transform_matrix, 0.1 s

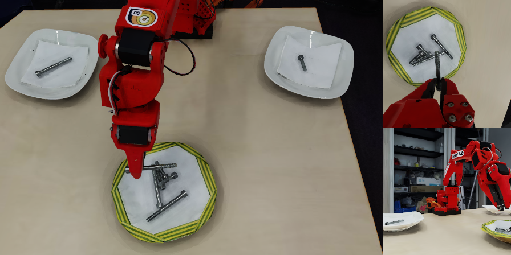R 323 -60 81, 44 -9 -89, 89 -3 45, 5. Camera 460 10 457, -47 0 -88, 0 100 0
matrix: 0.067 0.894 0.444 0.323 0.996 -0.031 -0.087 -0.060 -0.064 0.448 -0.892 0.081; gripper: 0.005

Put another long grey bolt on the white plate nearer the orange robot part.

matrix: 0.073 0.894 0.443 0.322 0.995 -0.037 -0.090 -0.064 -0.064 0.447 -0.892 0.081; gripper: 0.000
